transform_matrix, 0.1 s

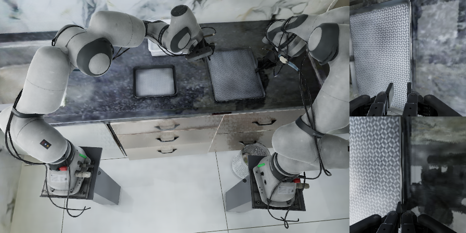R 571 -453 15, -6 38 -92, 14 -91 -39, 4. L 539 -150 131, 7 -43 -90, -12 89 -43, 26. Camera -280 -11 1125, 44 1 -90, 5 -100 1
right matrix: 0.988 0.141 -0.064 0.571 0.155 -0.912 0.380 -0.453 -0.004 -0.386 -0.923 0.015; gripper: 0.004
left matrix: -0.990 -0.122 0.071 0.539 -0.140 0.894 -0.426 -0.150 -0.011 -0.432 -0.902 0.131; gripper: 0.026

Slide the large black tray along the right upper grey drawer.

right matrix: 0.988 0.142 -0.063 0.571 0.156 -0.911 0.381 -0.453 -0.003 -0.386 -0.923 0.015; gripper: 0.000
left matrix: -0.990 -0.131 0.054 0.532 -0.142 0.911 -0.387 -0.148 0.002 -0.391 -0.920 0.118
